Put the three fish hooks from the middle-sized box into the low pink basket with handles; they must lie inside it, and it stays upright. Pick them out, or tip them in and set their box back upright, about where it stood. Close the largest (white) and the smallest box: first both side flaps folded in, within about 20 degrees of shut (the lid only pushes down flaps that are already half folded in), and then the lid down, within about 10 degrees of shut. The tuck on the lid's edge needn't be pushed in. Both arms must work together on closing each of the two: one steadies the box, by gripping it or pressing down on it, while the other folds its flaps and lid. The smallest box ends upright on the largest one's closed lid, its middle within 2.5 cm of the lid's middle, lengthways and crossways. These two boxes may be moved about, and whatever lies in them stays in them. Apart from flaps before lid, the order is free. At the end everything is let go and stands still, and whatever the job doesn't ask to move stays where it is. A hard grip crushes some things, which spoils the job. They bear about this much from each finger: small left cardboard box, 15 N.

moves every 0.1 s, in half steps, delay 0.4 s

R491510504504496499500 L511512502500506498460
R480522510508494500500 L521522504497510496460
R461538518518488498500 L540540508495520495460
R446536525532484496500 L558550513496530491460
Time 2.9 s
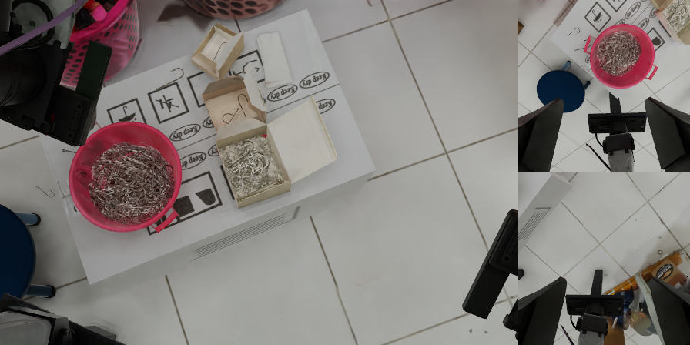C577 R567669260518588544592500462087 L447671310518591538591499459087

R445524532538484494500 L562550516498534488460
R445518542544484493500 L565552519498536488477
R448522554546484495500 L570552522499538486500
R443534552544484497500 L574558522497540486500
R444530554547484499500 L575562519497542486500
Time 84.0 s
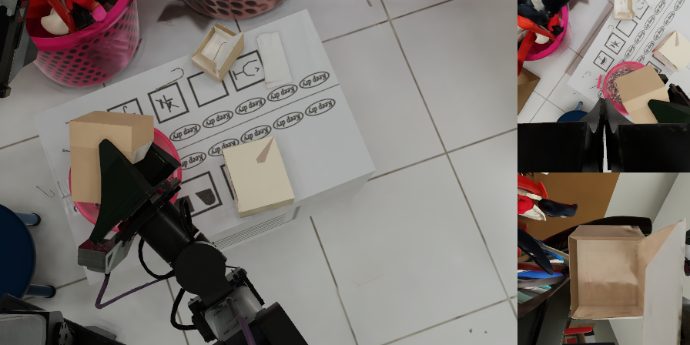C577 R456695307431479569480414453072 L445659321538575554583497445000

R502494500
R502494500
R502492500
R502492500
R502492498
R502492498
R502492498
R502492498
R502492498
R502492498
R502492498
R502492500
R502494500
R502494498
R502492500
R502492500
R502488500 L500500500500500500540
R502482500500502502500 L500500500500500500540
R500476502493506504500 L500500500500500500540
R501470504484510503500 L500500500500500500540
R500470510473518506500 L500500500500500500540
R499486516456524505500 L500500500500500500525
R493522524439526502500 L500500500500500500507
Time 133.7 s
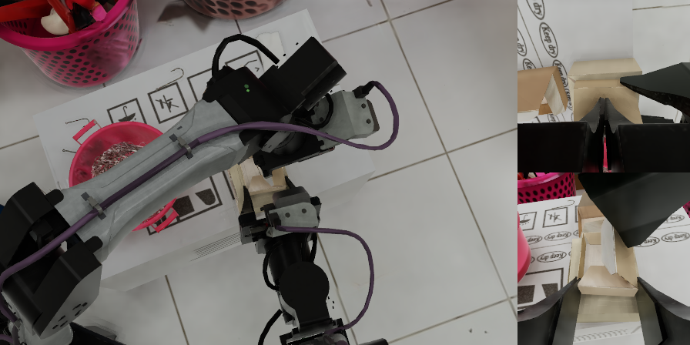C577 R503728301476516596597504524055 L510721306533594504525495403000

L475508509506500509500
L475508509504500509500
L473496510504500509500
L474484512504500511500
L470464512502500510500
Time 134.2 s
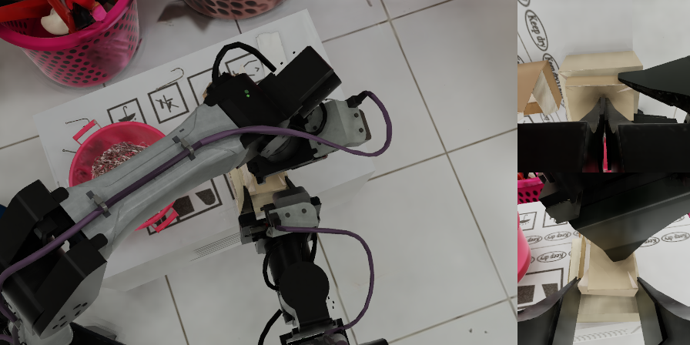C577 R503728301476516596597504524055 L508724304531595502525494403000

L470444514502500510500
L459424521502500508500
L447416521502500508500
L422410520500500510500
L408404519500500508500
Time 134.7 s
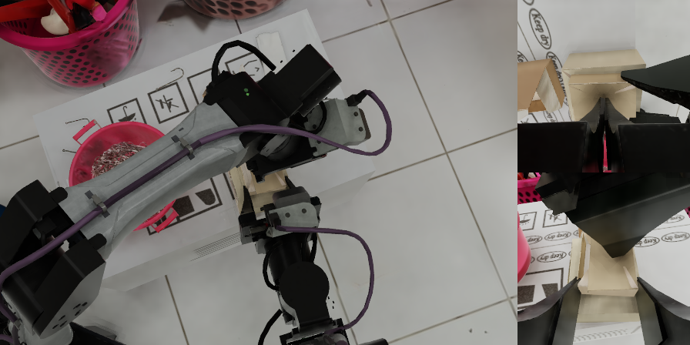C577 R503728301476516596597504524055 L508723305530595503525495403000

L391398514500502508500
L381392506501504506500
L396402493501506504500
L415414483500508502500
L448440476498508500500
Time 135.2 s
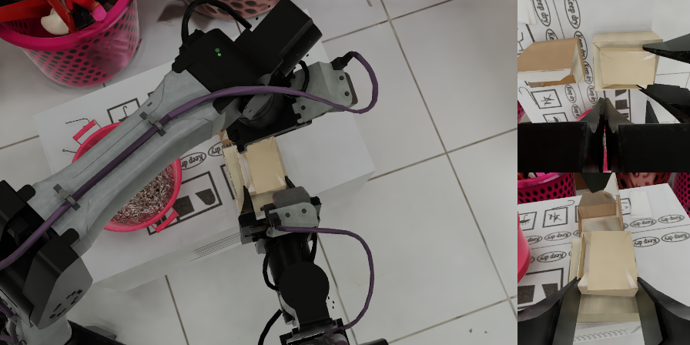C577 R503728301476516596597504524055 L500711313528596505527497404000

L468458474496508501500
L480466473498506498500
L485466479
L486466480
L486466480
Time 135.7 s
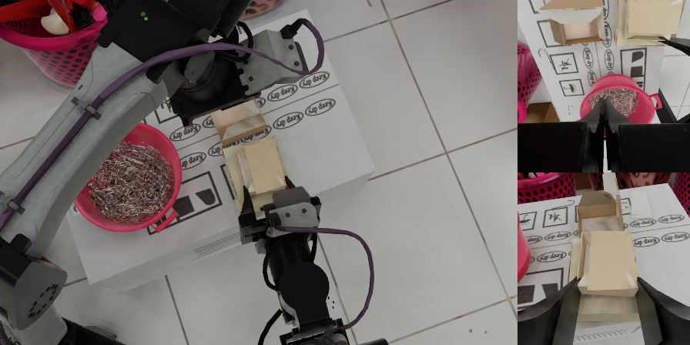C577 R503728301476516596597504524055 L486700317526596506527499404000

L489468484
L492476489
L495488495
hold
L500506502
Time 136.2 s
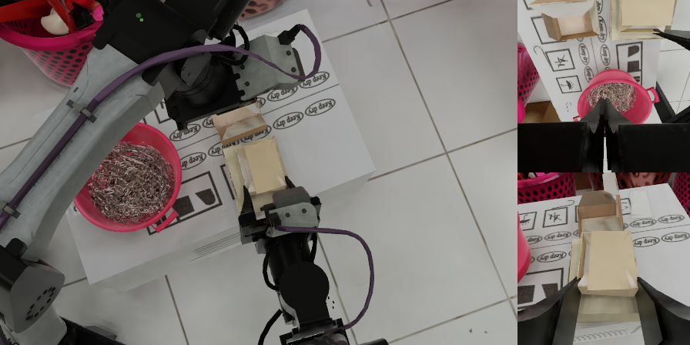C577 R503728301476516596597504524055 L485698315526597504525498403000

L501506504
L503506504
L503506504
L503506504
L503506504
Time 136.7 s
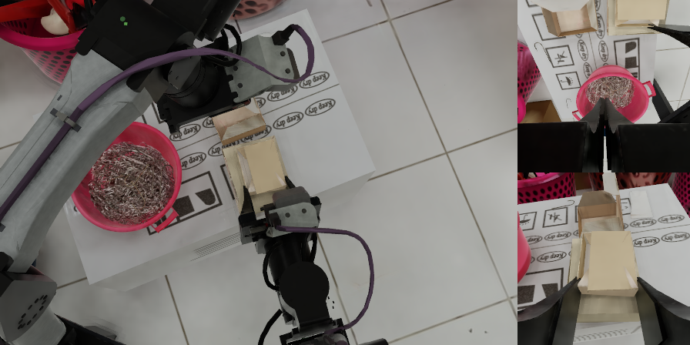C577 R503728301476516596597504524055 L484695313527596505525498403000

L503504504
L503504504
L503504504
L503504504
L503504504
L500504502
L500504502
L500504502
L500504500
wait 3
R500500500500500500532 L500500500500500500540
R500500500500500500532 L500500500500500500540
R500500500500500500521 L500500500500500500540
L500500500500500500540
L500500500500500500540
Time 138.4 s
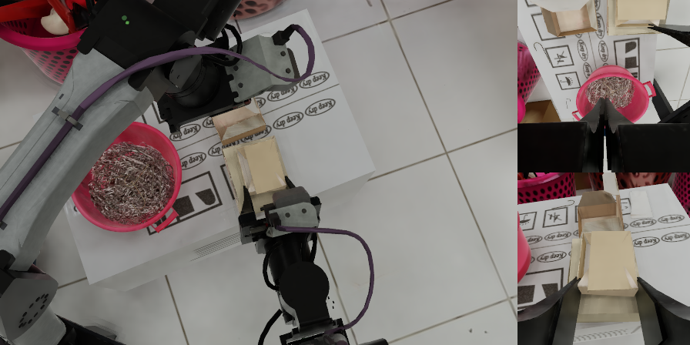C577 R503728301476516596597504524060 L484695313527596505525498403005

L500500500500500500526
L500500500500500500507
hold
hold
hold
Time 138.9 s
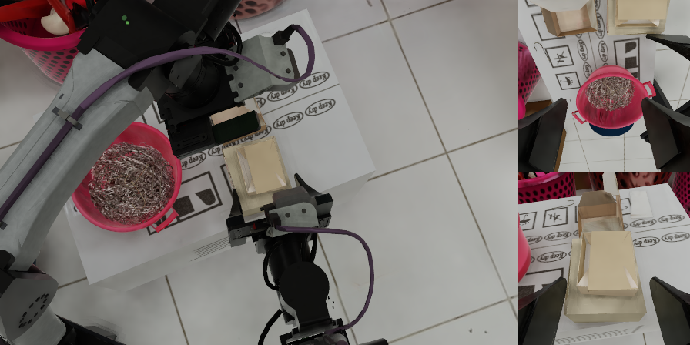C577 R503728301476516596597504524086 L484695313527596505525498403082

hold
R500496500
R500492502502500502500
R500480498504500501500
R501470496506500501500
R504462481
R509468465500500500500
R515484444491500498500
R518498437485500497500
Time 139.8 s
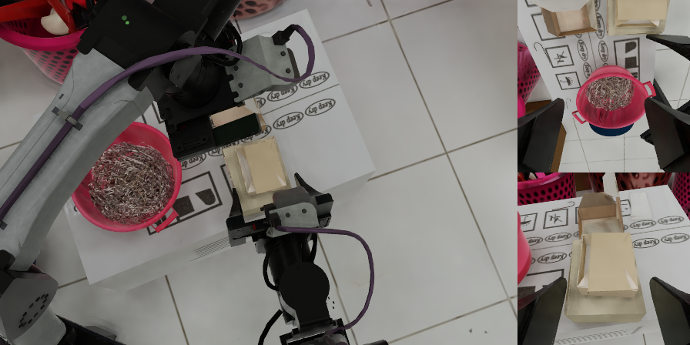C577 R503726301476513596597504524086 L484695313527596505525498403086

R513516446483500495500
R513524452483500495500
R512534457480500494500
R512532457483500495500
R510526461485500497500
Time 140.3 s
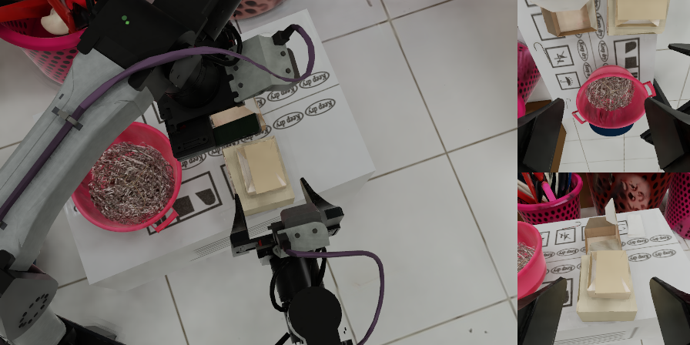C577 R504714296476507597597504524086 L484695313527596505525498403086

R509530465485500497500
R507534472485500497500
R507532474487500497500
R507530474487500497500
R508524472489500496500
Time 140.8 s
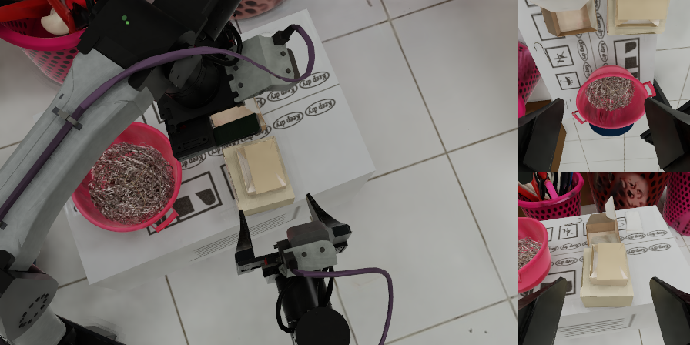C577 R506712290476509597597504524086 L484695313527596505525498403086

R507522474489500498500
R506528478489500496500
R505536483487500497500
R503538487487500497500
R503534487489500498500
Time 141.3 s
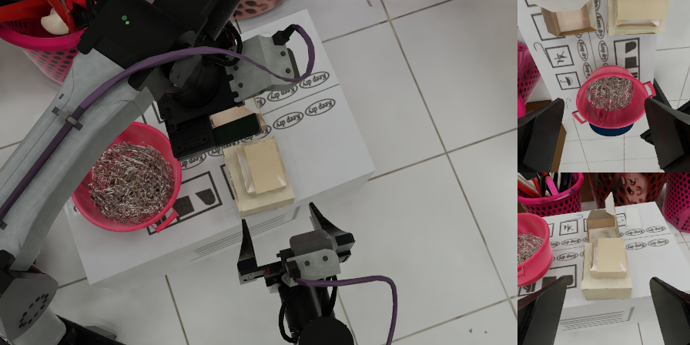C577 R506711287476510596597504524086 L484695313527596505525498403086

R502532487491500498500
R502530487491500498500
R502524491493500497500
R501514496
R500510498
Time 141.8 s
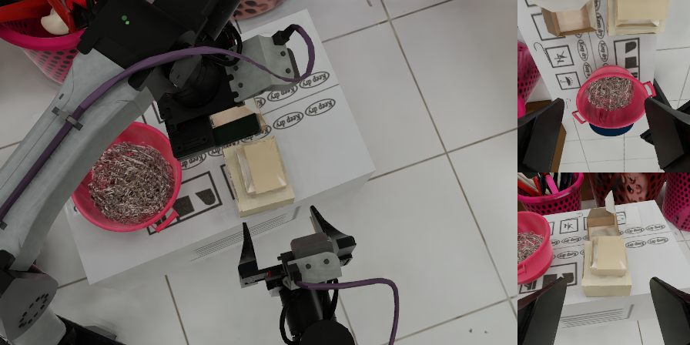C577 R507711286476512596597504524086 L484695313527596505525498403086

R500510498
R500508500
R500506500
hold
hold
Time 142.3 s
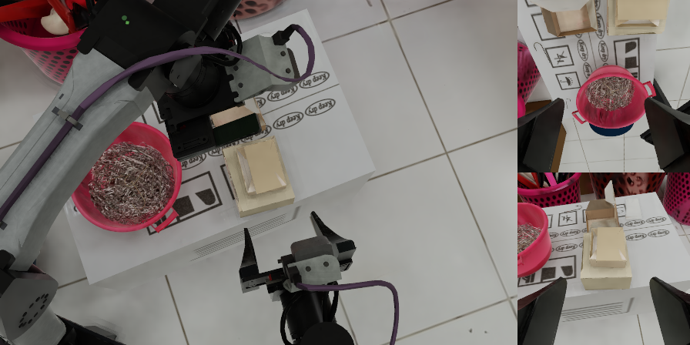C577 R507714285476514596597504524086 L484695313527596505525498403086

hold
hold
hold
hold
hold
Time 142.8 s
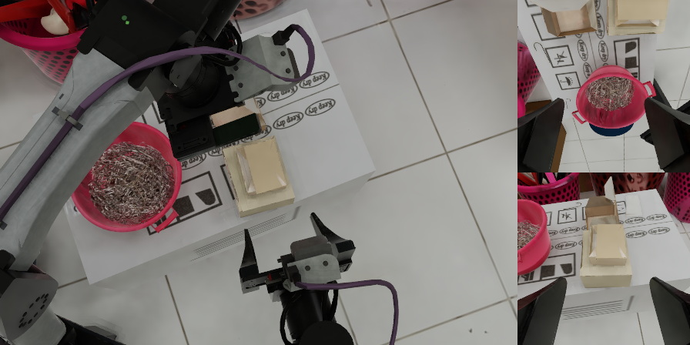C577 R507715284476515596597504524086 L484695313527596505525498403086

hold
hold
hold
hold
hold
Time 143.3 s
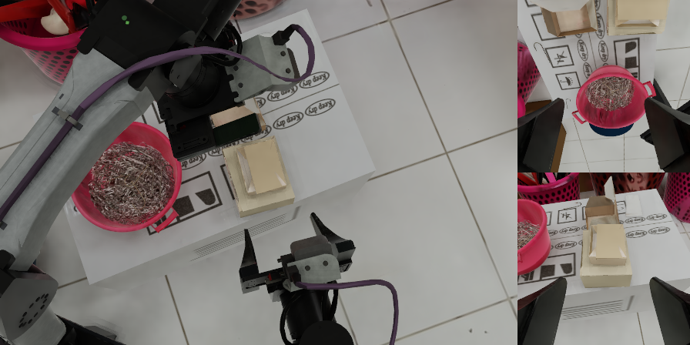C577 R507715284476515596597504524086 L484695313527596505525498403086

hold
hold
hold
hold
hold
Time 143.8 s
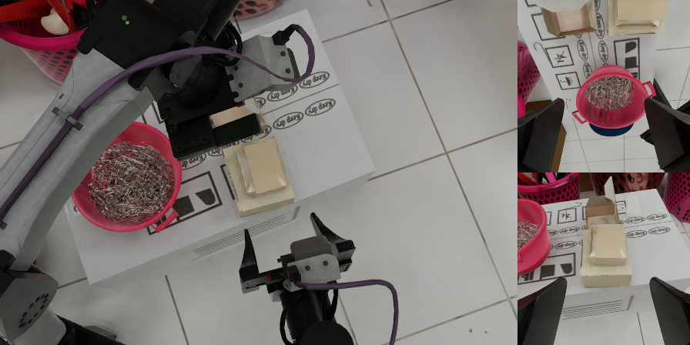C577 R507715284476515596597504524086 L484695313527596505525498403086

done
